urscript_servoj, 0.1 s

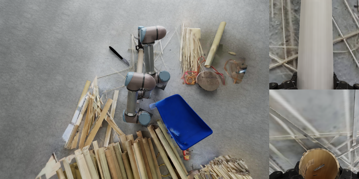R joints 34 -37 93 -102 -86 -165, 376 -517 37, -33 62 -71, -93 -35 12, 67. L joints 19 -46 144 -199 -97 -182, 221 -105 38, -5 -20 -98, -93 -35 12, 66. Camera 116 208 1648, 7 -15 -99, -90 -44 0
servoj([0.5889, -0.6469, 1.6169, -1.7749, -1.5036, -2.8767]) # right
rq_move(60) # right
servoj([0.3239, -0.7942, 2.5077, -3.4684, -1.6892, -3.1833]) # left
rq_move(62) # left

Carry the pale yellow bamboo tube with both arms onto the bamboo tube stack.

servoj([0.5898, -0.6502, 1.6164, -1.7718, -1.5029, -2.8760]) # right
rq_move(175) # right
servoj([0.3256, -0.8021, 2.5080, -3.4611, -1.6895, -3.1815]) # left
rq_move(180) # left
